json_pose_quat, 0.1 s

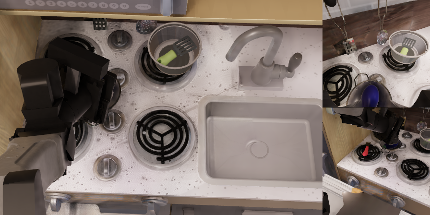R 422 12 67, 80 -31 -52, -38 -92 -4, 49. Camera 70 -128 798, 41 2 -91, 5 -100 0
{"arm": {"position": [0.422, 0.012, 0.067], "rotation": [0.078, 0.852, -0.179, 0.485], "gripper": 0.049}}

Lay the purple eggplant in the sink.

{"arm": {"position": [0.444, 0.015, 0.045], "rotation": [0.087, 0.862, -0.179, 0.466], "gripper": 0.050}}
